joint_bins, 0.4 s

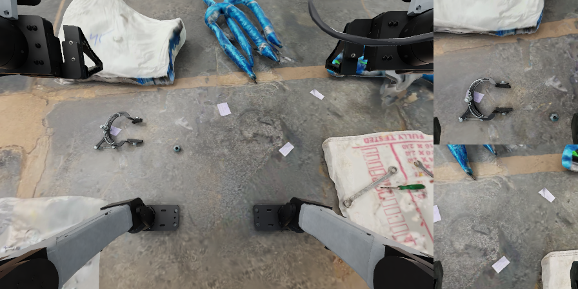R joints -12 78 100 -84 -6 -11, 282 -253 308, 49 1 -87, 1 -100 0, 98. L joints 12 77 101 -84 5 12, 279 256 311, 50 1 -87, -2 -100 -3, 98. Camera 57 -4 546, 30 0 -95, 0 -100 0

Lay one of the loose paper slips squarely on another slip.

123 137 131 130 126 109 145 139 128 120 133 132 140 120
